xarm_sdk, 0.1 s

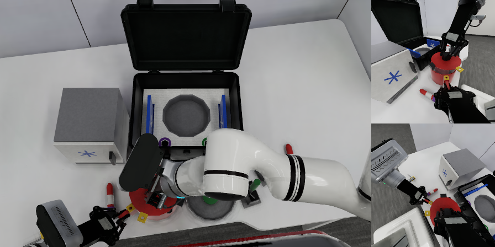R 285 77 129, 20 35 -91, 88 -48 0, 28. L 243 156 59, 40 -66 -64, -85 -53 0, 8. Camera 107 26 827, 42 -5 -91, -11 -99 0
right.set_servo_cartesian([284.7, 76.8, 128.6, 179.8, -23.8, 61.5])
right.set_gripper_position(386)
left.set_servo_cartesian([242.7, 155.9, 58.6, 180.0, -50.3, -58.3])
left.set_gripper_position(110)

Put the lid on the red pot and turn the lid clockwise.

right.set_servo_cartesian([289.8, 76.8, 128.8, 179.4, -24.0, 61.7])
right.set_gripper_position(1)
left.set_servo_cartesian([242.5, 156.1, 58.7, 180.0, -50.3, -58.3])
left.set_gripper_position(0)
